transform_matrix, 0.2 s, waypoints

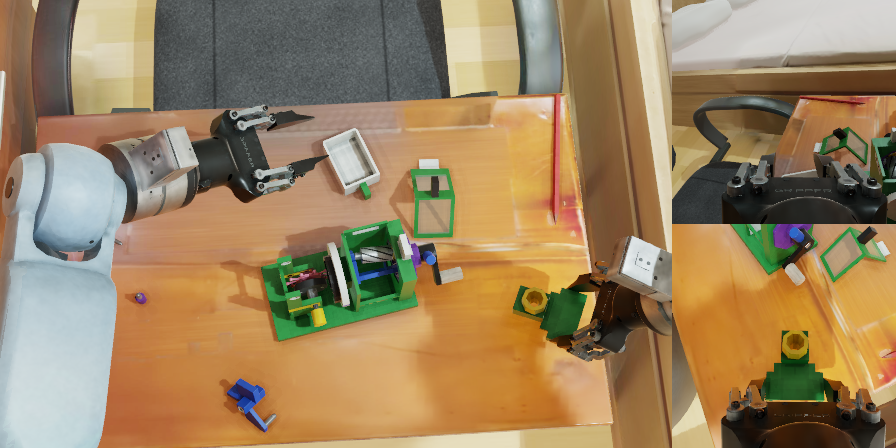R 320 -272 47, 14 31 -94, 92 -40 0, 62. L 505 1 157, 38 -74 -55, -92 -30 -23, 43. Camera 102 -2 1099, 31 -2 -95, -5 -100 0
right matrix: 0.374 0.917 0.137 0.320 0.862 -0.399 0.313 -0.272 0.342 0.001 -0.940 0.047; gripper: 0.062
left matrix: -0.008 -0.923 0.384 0.505 -0.594 -0.304 -0.744 0.001 0.804 -0.234 -0.546 0.157; gripper: 0.043

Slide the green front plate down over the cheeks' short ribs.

right matrix: 0.352 0.926 0.134 0.331 0.873 -0.376 0.309 -0.269 0.337 0.008 -0.941 0.050; gripper: 0.051
left matrix: -0.008 -0.923 0.385 0.505 -0.594 -0.305 -0.744 0.001 0.804 -0.235 -0.546 0.157; gripper: 0.044
